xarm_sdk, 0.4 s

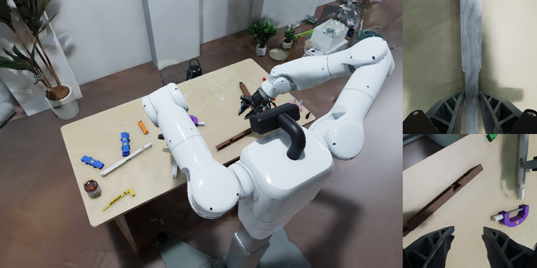R 413 -181 160, 23 44 -87, 43 76 50, 33. L 464 136 21, -1 1 -100, 44 90 0, 14. Camera -277 364 1099, 56 -27 -78, -43 -90 0
right.set_servo_cartesian([413.1, -181.3, 159.9, 150.2, -0.8, 151.1])
right.set_gripper_position(352)
left.set_servo_cartesian([464.1, 136.3, 21.1, 179.9, -0.5, 153.7])
left.set_gripper_position(149)

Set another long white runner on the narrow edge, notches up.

right.set_servo_cartesian([413.0, -181.2, 159.8, 150.2, -0.8, 151.0])
right.set_gripper_position(363)
left.set_servo_cartesian([463.8, 136.3, 20.7, 179.9, -0.5, 153.7])
left.set_gripper_position(311)
